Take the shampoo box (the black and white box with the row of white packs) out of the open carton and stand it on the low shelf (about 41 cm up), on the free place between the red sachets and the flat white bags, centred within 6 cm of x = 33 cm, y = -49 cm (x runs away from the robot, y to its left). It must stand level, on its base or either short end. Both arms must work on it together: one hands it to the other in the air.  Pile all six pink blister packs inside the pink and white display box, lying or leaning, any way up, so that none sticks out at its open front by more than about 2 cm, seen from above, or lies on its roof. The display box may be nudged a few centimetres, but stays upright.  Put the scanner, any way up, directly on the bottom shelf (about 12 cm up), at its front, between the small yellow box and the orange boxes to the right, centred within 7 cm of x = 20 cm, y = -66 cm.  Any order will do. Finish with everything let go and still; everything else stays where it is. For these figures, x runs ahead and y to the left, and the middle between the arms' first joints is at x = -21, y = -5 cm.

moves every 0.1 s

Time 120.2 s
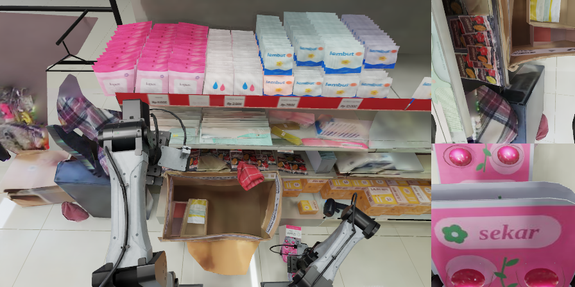C550 R605795303502599510599499485074 L465636345508591541490542410098

R498498501
R498498500
R498498500
R498498500
R498498500
R498498500
R499498500
hold
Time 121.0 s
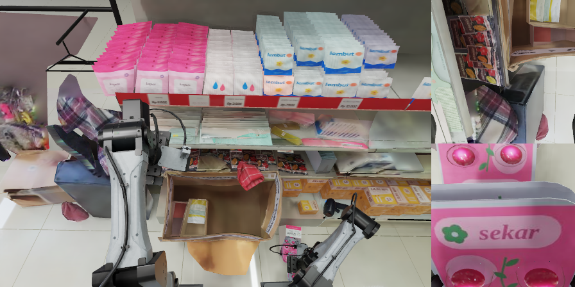C550 R605795303502599511599500485074 L465636345508591541490542410098

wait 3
R501499504
R502499508
R503500511501500500490
R505500514
R507500517
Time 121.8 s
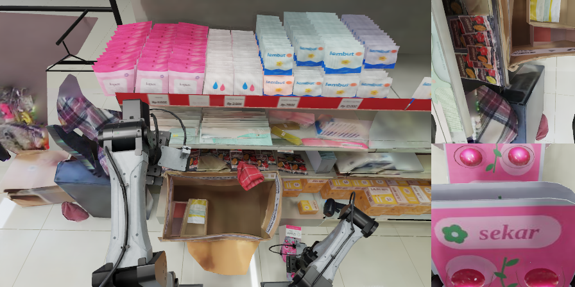C550 R604796304501599510599501487074 L465636345508591541490542410098

R508499518
R508499519502502499490
R507499518502502499490
R507499518502502499490
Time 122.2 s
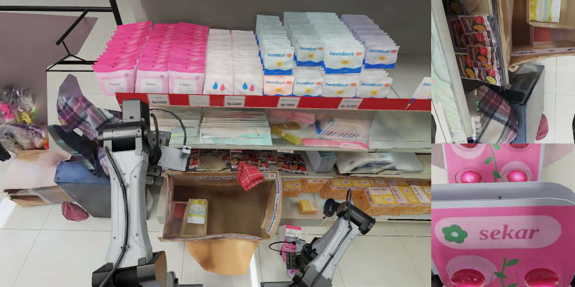C550 R604796308501599511599501487074 L465636345508591541490542410098

R506499518502502499490
R507498521502502499490
R508498524503502499490
R507497525503503499490
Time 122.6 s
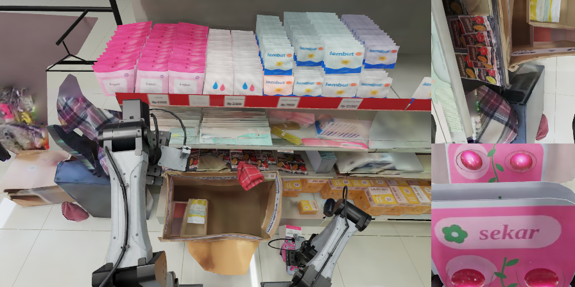C550 R605796312501599512599500488074 L465636345508591541490542410098

R507497525503503499490
R505498519502503499490
R505499518502503499490
R505499517502503499490
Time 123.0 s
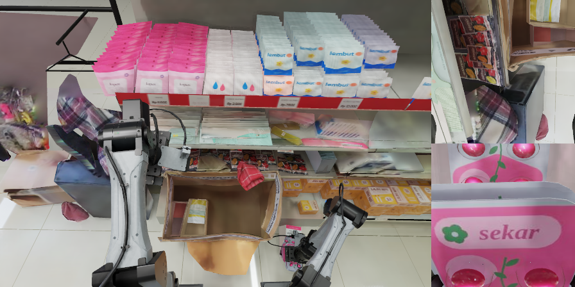C550 R605796316501599513599500487074 L465636345508591541490542410098

R505499518502502499490
R505499515
R505499514
R505500515502502499490
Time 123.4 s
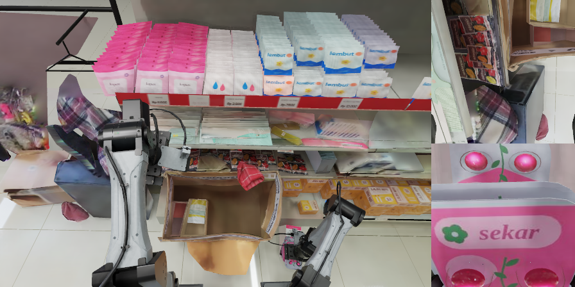C550 R605797318501599514599500487074 L465636345508591541490542410098

R504501516502502499490
R504501516502502499490
R503501512
R502500508
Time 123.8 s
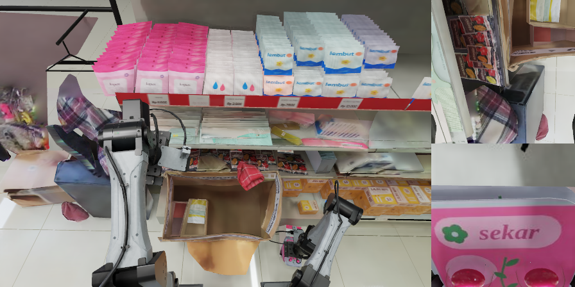C550 R605797321502599515599500487074 L465636345508591541490542410098

R502500505
R502500505
R502500505
R502500506
R502500505
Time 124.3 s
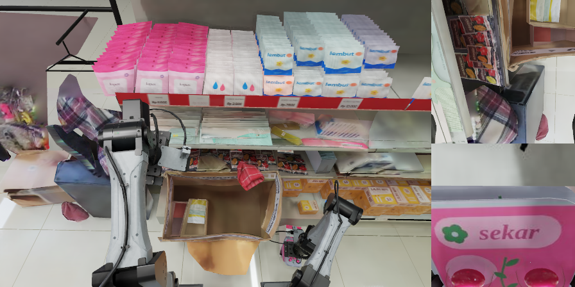C550 R605797321502599515599500486074 L465636345508591541490542410098

R502500505
R503500505
R503500505
R503500505
R503500505
R503500505
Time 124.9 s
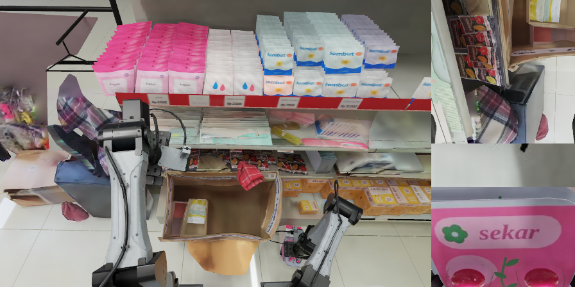C550 R605797321502599515599501486074 L465636345508591541490542410098

R503500505
R503500505
R502499504
R502499503
